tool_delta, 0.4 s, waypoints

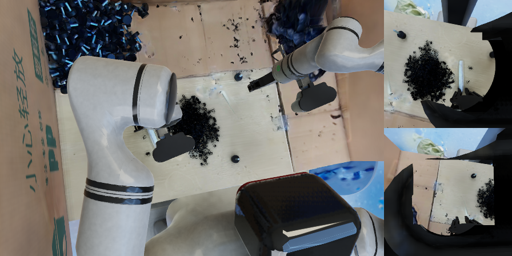R 372 749 203, 0 100 -1, -93 0 -37, 25. L 75 847 96, 0 100 0, -92 0 -38, 18. Camera 857, 24 97 10, 97 -24 0

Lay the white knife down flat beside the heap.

R500500500500500500501 L501497501500500501482
